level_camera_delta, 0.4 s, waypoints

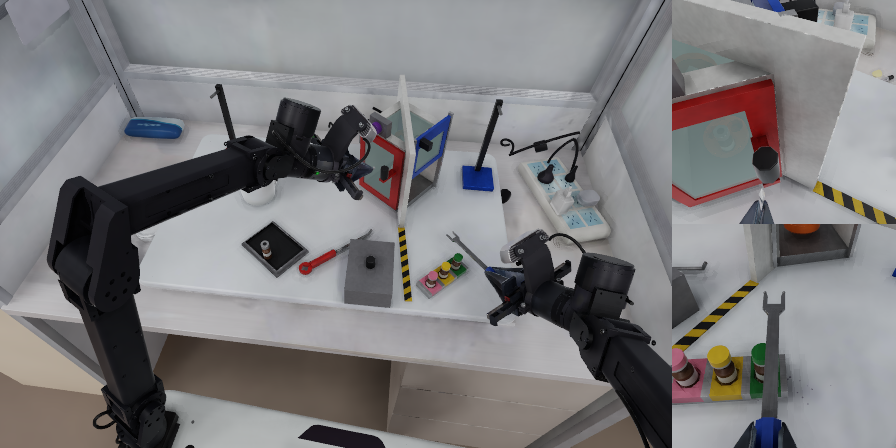R 257 636 391, -47 49 74, 85 0 53, 12. L 43 551 563, 76 52 38, 45 -1 -89, 0. Camera 710, -2 78 62, 100 2 0

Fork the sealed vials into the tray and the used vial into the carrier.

R494518589500469496488 L500500500500500500500
